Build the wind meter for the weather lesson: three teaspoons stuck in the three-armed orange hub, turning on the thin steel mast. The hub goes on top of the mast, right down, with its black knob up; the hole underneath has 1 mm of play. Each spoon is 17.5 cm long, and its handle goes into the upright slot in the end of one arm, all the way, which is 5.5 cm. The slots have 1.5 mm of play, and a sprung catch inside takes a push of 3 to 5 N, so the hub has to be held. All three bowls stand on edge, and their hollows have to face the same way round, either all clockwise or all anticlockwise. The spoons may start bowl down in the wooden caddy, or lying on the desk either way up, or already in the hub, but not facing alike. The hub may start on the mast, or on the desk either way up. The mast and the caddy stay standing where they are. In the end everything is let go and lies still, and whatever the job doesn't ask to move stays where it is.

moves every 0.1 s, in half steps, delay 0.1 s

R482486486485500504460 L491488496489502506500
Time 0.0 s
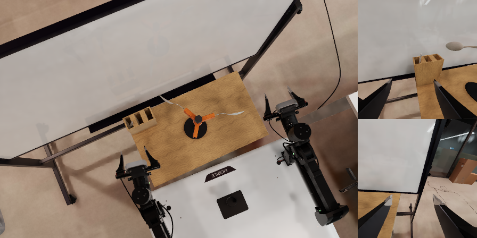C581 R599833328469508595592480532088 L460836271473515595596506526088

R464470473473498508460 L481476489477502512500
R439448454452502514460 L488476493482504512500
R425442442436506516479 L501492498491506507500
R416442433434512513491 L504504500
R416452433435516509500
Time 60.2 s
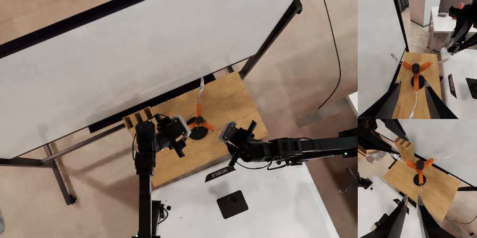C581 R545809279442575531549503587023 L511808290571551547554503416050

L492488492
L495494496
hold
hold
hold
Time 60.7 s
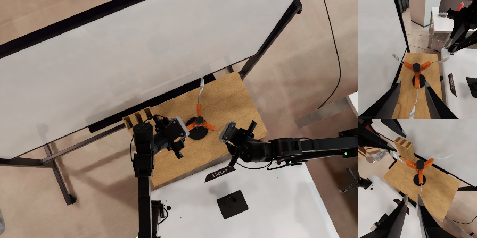C581 R545809279442575531549503587023 L510806290571551549554505416050

hold
hold
hold
hold
hold
hold
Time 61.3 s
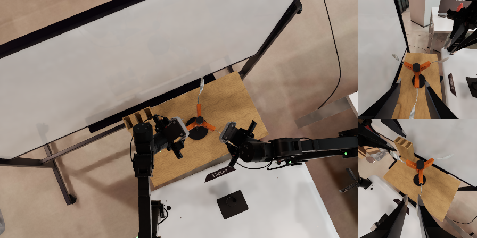C581 R545809279442575531549503587023 L510806290571551548554505416050

hold
hold
hold
hold
hold
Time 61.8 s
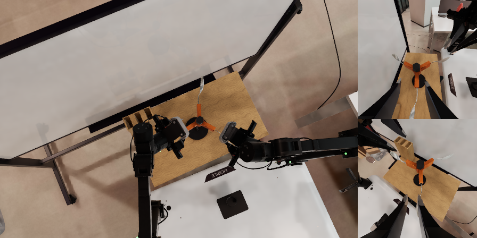C581 R545809279442575531549503587023 L510806290571551548554505416050

done
